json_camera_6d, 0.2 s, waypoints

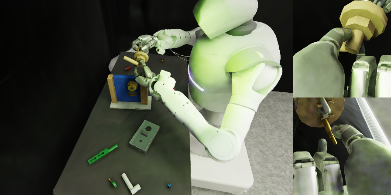R -39 -257 906, -27 71 -66, 93 2 -36, 21, tips -49 -75 197, -46 -102 195, -29 -73 101, -9 -76 96, 11 -84 87. L -38 -180 870, -18 -94 30, -41 35 85, 19, tips -43 83 193, -44 111 194, -23 80 98, -2 81 92, 15 86 84. Camera 826, 0 -70 -72
{"right": {"position": [-0.039, -0.257, 0.906], "rotation": [0.243, 0.709, 0.662, 0.933, 0.017, -0.360], "gripper": 0.021, "thumb": [-0.049, -0.075, 0.197], "index": [-0.046, -0.102, 0.195], "middle": [-0.029, -0.073, 0.101], "ring": [-0.009, -0.076, 0.096], "little": [0.011, -0.084, 0.087]}, "left": {"position": [-0.038, -0.180, 0.870], "rotation": [0.897, -0.029, 0.442, -0.405, 0.349, 0.845], "gripper": 0.019, "thumb": [-0.043, 0.083, 0.193], "index": [-0.044, 0.111, 0.194], "middle": [-0.023, 0.080, 0.098], "ring": [-0.002, 0.081, 0.092], "little": [0.015, 0.086, 0.084]}}

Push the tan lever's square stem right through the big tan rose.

{"right": {"position": [-0.038, -0.259, 0.908], "rotation": [0.243, 0.709, 0.662, 0.933, 0.016, -0.359], "gripper": 0.024, "thumb": [-0.049, -0.076, 0.197], "index": [-0.046, -0.102, 0.195], "middle": [-0.029, -0.073, 0.101], "ring": [-0.009, -0.077, 0.096], "little": [0.011, -0.084, 0.087]}, "left": {"position": [-0.037, -0.180, 0.870], "rotation": [0.897, -0.028, 0.441, -0.405, 0.347, 0.846], "gripper": 0.000, "thumb": [-0.043, 0.082, 0.193], "index": [-0.044, 0.111, 0.194], "middle": [-0.023, 0.080, 0.098], "ring": [-0.002, 0.081, 0.092], "little": [0.015, 0.086, 0.084]}}
